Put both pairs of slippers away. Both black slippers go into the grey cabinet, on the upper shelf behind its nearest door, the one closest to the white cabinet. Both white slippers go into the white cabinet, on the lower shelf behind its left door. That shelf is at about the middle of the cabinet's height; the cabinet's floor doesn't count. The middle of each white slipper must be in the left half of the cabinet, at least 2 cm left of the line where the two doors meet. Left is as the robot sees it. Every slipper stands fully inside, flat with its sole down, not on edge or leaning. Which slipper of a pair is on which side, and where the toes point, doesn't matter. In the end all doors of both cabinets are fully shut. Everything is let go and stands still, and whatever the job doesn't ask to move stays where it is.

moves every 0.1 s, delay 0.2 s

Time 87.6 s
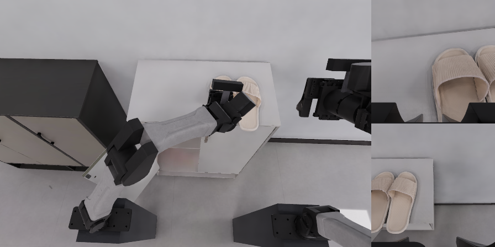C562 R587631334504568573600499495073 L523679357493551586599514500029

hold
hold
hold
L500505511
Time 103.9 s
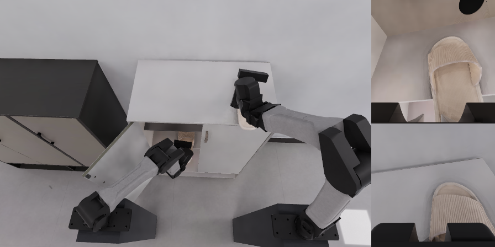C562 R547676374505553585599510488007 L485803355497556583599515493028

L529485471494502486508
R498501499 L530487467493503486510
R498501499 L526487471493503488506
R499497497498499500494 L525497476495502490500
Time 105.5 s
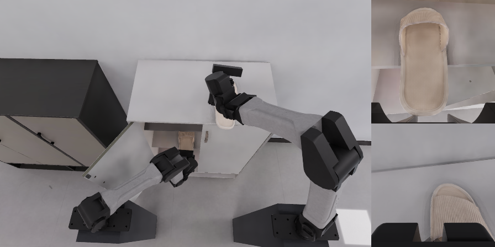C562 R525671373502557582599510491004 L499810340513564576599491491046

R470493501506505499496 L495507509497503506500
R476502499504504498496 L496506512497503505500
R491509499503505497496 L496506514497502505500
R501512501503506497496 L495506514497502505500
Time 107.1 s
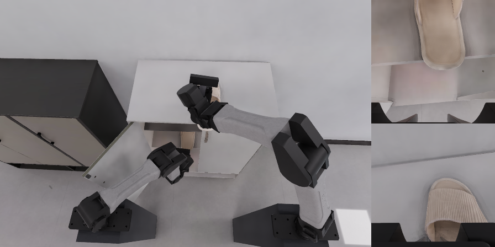C562 R508676367505553584599508489022 L490809339508571570599500489046

R523457467501502498500 L514442497504504500500
R528439468502502499500 L506442486501504503500
R528427471504502502500 L507440484501505503500
R521445480504502501500 L510454494502504501500
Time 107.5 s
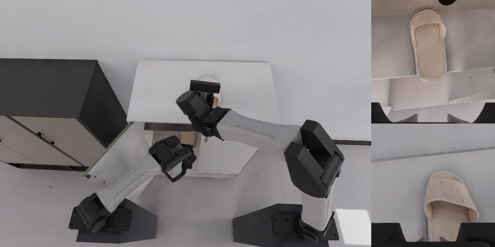C562 R510671358505555584599507490022 L494792339512569571599498486046

R517470487502503499500 L512469502503503500500
R514494491500503496500 L510483506503501500500
R511504492498502495500 L504490501
R509501494499502496500 L504491501
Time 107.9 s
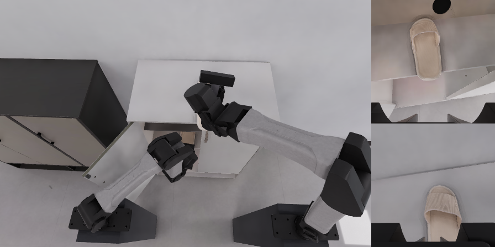C562 R513653354502550586599513490022 L495781336513569571599499483046

R508500495500502497500 L504491500
R506499496 L504491501
R504498498 L503492501
R503498498 L501496501
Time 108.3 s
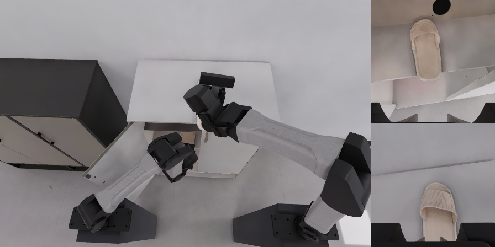C562 R514655352505552585599509488022 L496780336513569572599499483046

R502497499 L498500499
R501497499 L496503497
R500496500 L497503497
R500495500 L498502498
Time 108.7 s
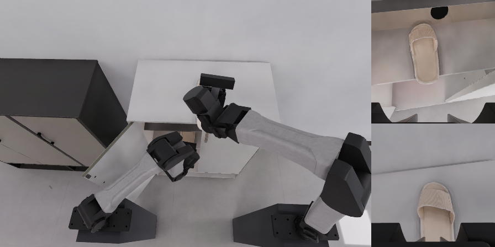C562 R515655352507552585599507487022 L497778337513568572599499483046

R499495500
R499497500
hold
hold
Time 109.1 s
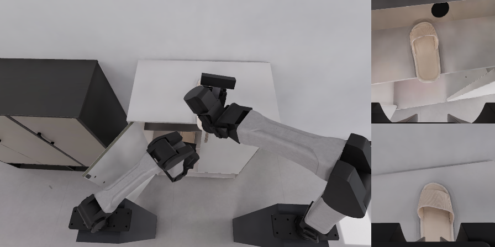C562 R516654352507552585599508487022 L496779336512568572598500483046

hold
R507498499499498500500 L497486499
R515496497497498499500 L493472498501501499500
R521494495496497498500 L493457500
R517493497496497499500 L502459508504501496500
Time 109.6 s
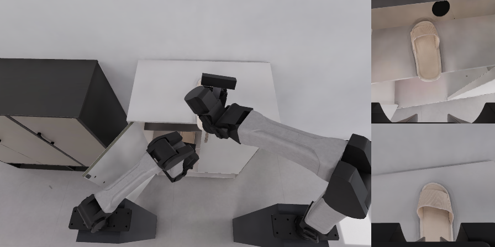C562 R517654351507552585599508487022 L494778334511570571598502483046

R520495497496496498500 L507456512505501494500
R521498496495496497500 L504456511505500495500
R525499494494496496500 L496454505504500496500
R520499496495496497500 L497463506503500497500
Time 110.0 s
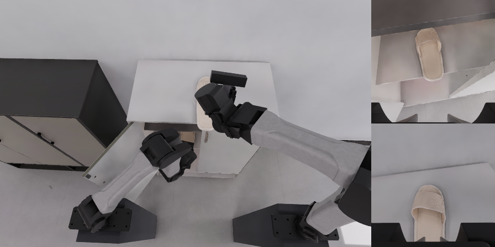C562 R522650350506553585599508488022 L492766333512569572598503481046

R520498496495496497511 L496462506503500497500
R521498495494496497511 L493461504502499498500
R524499494494496497508 L489456500
R520500494495497497500 L492467502
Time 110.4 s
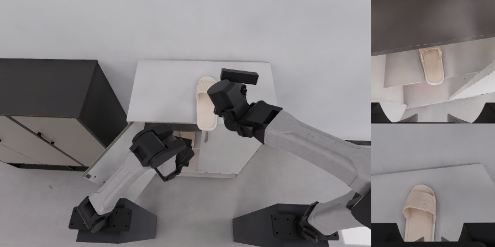C562 R529648349505555583599507489030 L490754333513567573598502481046

R520500494495496497507 L492467502501499500500
R520500494494496497508 L489468499
R524500493494496497506 L485462495499499504500
R520500495495496497500 L489470499
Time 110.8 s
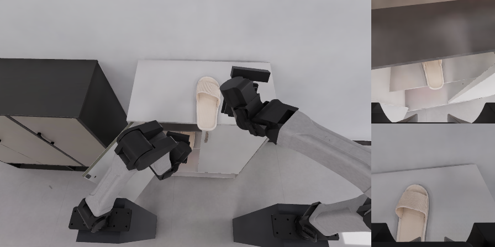C562 R535646347505557582599506490039 L488742333514565575598501481046

R519500493495496497508 L492469501500498503494
R520500493494495497508 L491469498499498504494
R524500492494496497506 L488464496498498505500
R520501494495496497500 L491471498499498504500
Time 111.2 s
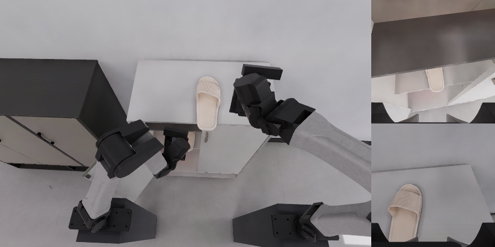C562 R542643346504558581599505491048 L487730333514564576598501481040

R519501493495496497507 L493472499499498504500
R520501493494496497507 L492473496499498506500
R525500493494496497506 L494465497499498506500
R527498492494496497509 L502456501502498504494
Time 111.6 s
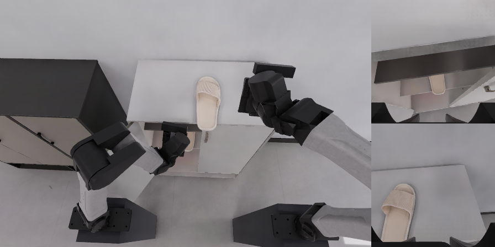C562 R549641344504560580600505491056 L486719333511563577598503483041

R526498491495496498509 L506453504503498503494
R524499491494496498506 L506454505503498503500
R517503493495496497500 L501468502501498503500
R517503493494496497505 L502469504501498503500
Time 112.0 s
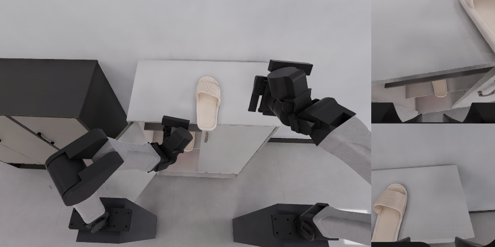C562 R557638343505561579600504491069 L487705334510561579598506484034

R518502493495495497505 L504468507502498502500
R523501492495496498500 L509461511503498501500
R519500493495496498500 L510463511504498500500
R517500492495496498500 L513464517504497500500
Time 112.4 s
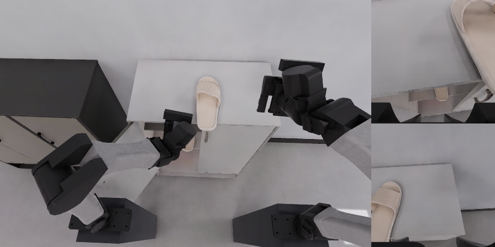C562 R562637342505563578600503492073 L488697335508560580598508485035

R517501492494495498500 L513468521503497502500
R521499492495495498500 L516468526503497503500
R517498493496496498500 L513477522502497503500
R516497492496495498500 L514493523501497505500
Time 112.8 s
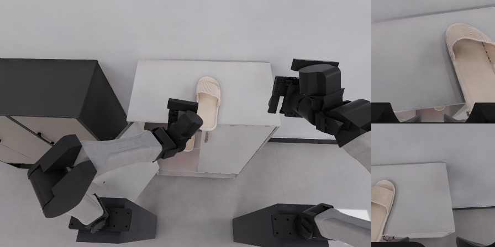C562 R570636340505565576600502492073 L494683342507555583599506487035

R515498492496495499500 L514505523500496507500
R516497493496495499500 L517509526500496507500
R516496494497496499500 L516506524500496505500
R509497495497495499500 L512502519500497504500
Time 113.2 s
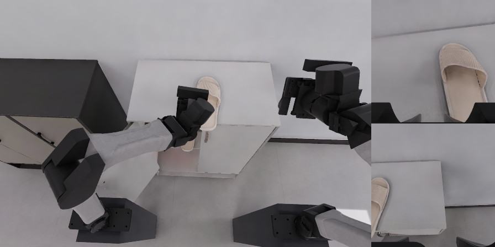C562 R576635338505566575600501493073 L500677348505551586599507489035

R508496496497495499500 L506501512500498503500
R509495497498496500500 L502504507
R511493497498497500500 L499507504499499503500
R509491498499497500500 L500508504
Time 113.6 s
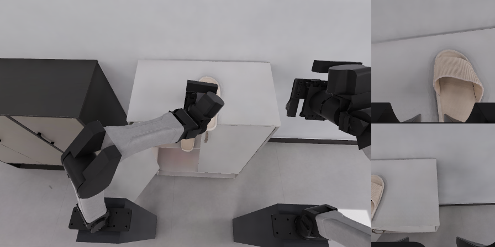C562 R581634336506568573600499493073 L506677354502550586599510492035

R507491499500496500500 L501507505
R506491499500496500500 L501506505
R507492499500497500500 L501506505
R506492499 L501505505
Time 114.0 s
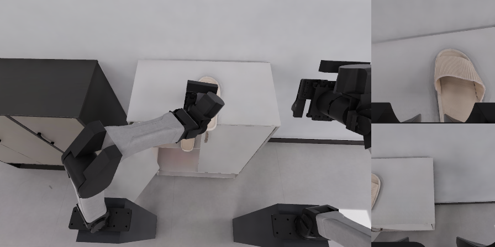C562 R585634334506569573600499493073 L505677354501551586599511492035

R503492500 L502505505
R501493501 L501504504
R499493501 L500503502
R499493502
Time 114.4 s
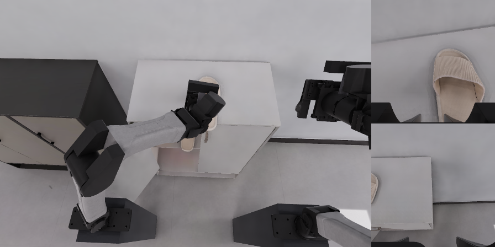C562 R587633334506569572600499493073 L506678355501551586599512492035

R500493502
R500493502
R500495502
hold
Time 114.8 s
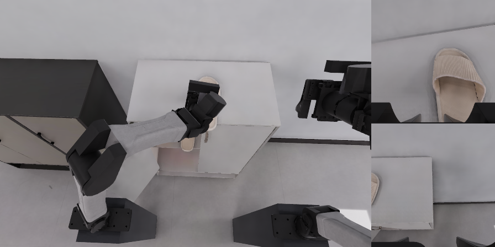C562 R587632334505569573600499494073 L506678355501551586599512492035

R499502500
R499502500
hold
hold
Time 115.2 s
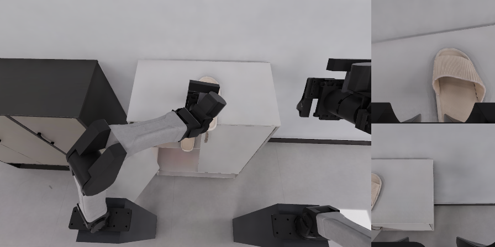C562 R587631334504568573600499496073 L506678355500551586599513492035

hold
hold
hold
hold
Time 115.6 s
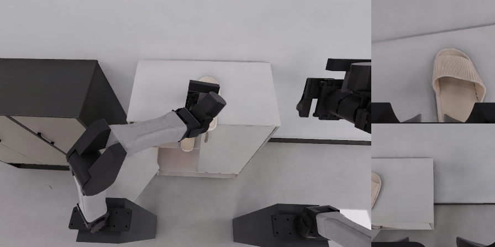C562 R587631334504569573600499496073 L506678355500551586599513492035

L502503510
L504506519500501499500
L503509527
L502510530
L503506528
L507502525501502498500
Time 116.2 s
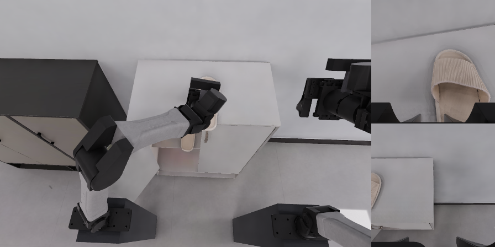C562 R587631334504569573600499496073 L506681360499552586599514493035

L508499522501503497500
L508498522501502497500
L506500518501502497500
L504501516
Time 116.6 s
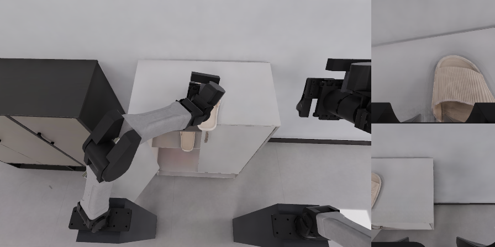C562 R587631334504569573600499496073 L507683367498552585599515493035

L503502509500502498465
L504501506500502498465
L504499504501502497479
L503501503500501498492
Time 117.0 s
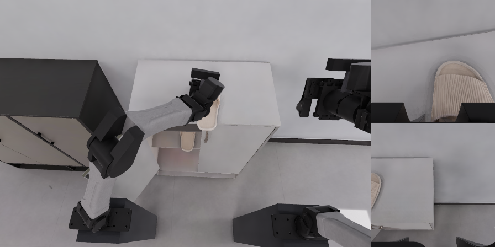C562 R587631334504569573600499496073 L507683371499552586599514493015

L502501503500501498492
L502501503500501498493
L502501502
L502501502
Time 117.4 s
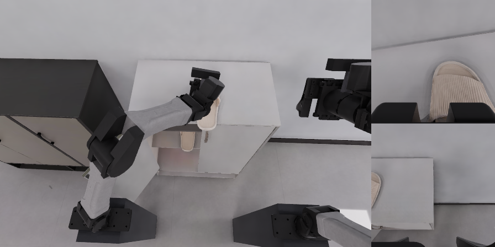C562 R587631334504569573600499496073 L507683372500552586599513492007

L500497500500500500493
L498493498499500501493
L495480496498500502493
L493468494498500502493
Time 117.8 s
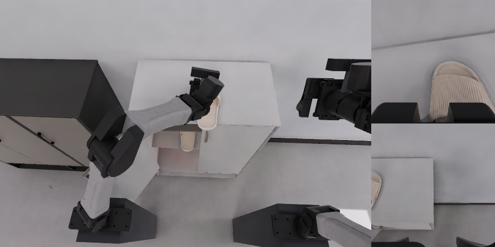C562 R587631334504569573600499496073 L508683372501552586599512492007

L490448492500500501493
L488431492502499499494
L490434493504499497494
L494441496506499495494
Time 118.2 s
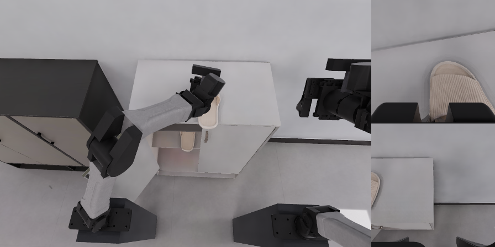C562 R587631334504569573600499496073 L507681371500554584598515491006

L495456497505499496494
L495471497503499498494
L496476497502499498494
L497475498503499498494
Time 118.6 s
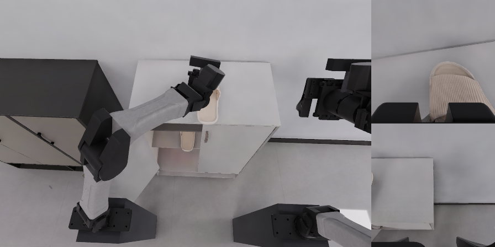C562 R587631334504569573600499496073 L506671370500553584599514491006

L498475499504499497494
L499476500504499496494
L500481501504499497494
L500491501
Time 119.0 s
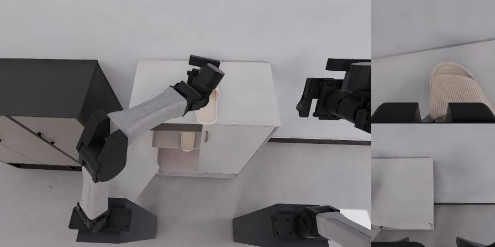C562 R587631334504569573600499496073 L505668369500554584599514491006

hold
L499507500
L500508500
L500508500
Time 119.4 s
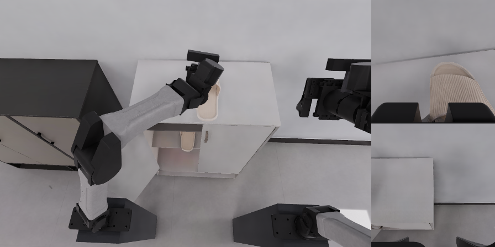C562 R587631334504569573600499496073 L505663370501551586599512492006

L500508500
L501508500
L501508500
L501508500
L501507500
L501507500
L504509485497505498494
L507511470495509496494
L509509457494513494494
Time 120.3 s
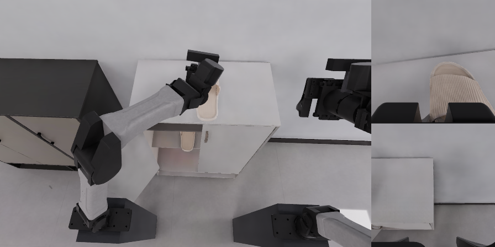C562 R587631334504569573600499496073 L505663370501551586599512492006

L513492463497513492494
L518476464499514487494
L517472465500514485494
L512479458498515486494
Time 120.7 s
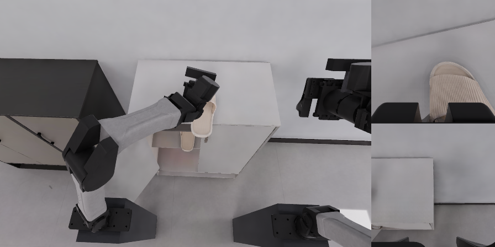C562 R587631334504569573600499496073 L503673358506559580597514482006

L510485464497513489494
L511491463497513490494
L511494460497513490494
L509495453496514490494
